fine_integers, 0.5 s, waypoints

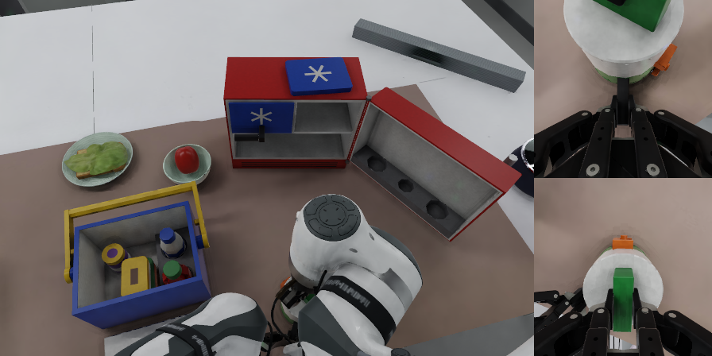R 308 -116 114, 1 0 -100, 48 -88 0, 21. L 237 -75 30, 40 -25 -88, -52 -85 0, 15. Camera 135 9 834, 54 -13 -83, -23 -97 0
30778,-11610,11410,-30421,-7798,-102,2081,23742,-7542,2953,28153,-7975,7058,1507

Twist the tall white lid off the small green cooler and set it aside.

30487,-11614,11208,-29491,-10729,-45,5,23542,-7440,2951,28155,-7964,7057,0
